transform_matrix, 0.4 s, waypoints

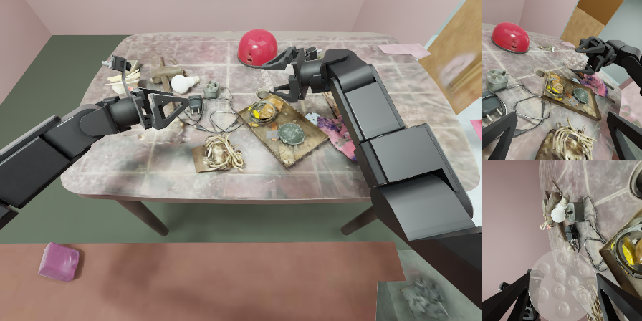R 683 -46 149, 32 85 -41, -18 -37 -91, 69. L 581 178 173, 54 -82 -20, -67 -56 48, 97. Base. Camera 219 26 532, 49 0 -87, 1 -100 0
right matrix: 0.930 -0.180 0.321 0.683 -0.367 -0.371 0.853 -0.046 -0.034 -0.911 -0.411 0.149; gripper: 0.069
left matrix: 0.506 -0.672 0.541 0.581 0.123 -0.565 -0.816 0.178 0.853 0.480 -0.203 0.173; gripper: 0.097
base: 0.000 0.000 0.000

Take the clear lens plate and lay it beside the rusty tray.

right matrix: 0.921 -0.143 0.363 0.698 -0.383 -0.503 0.775 -0.059 0.072 -0.852 -0.518 0.142; gripper: 0.059
left matrix: 0.482 -0.634 0.605 0.556 0.047 -0.671 -0.740 0.235 0.875 0.385 -0.294 0.173; gripper: 0.098
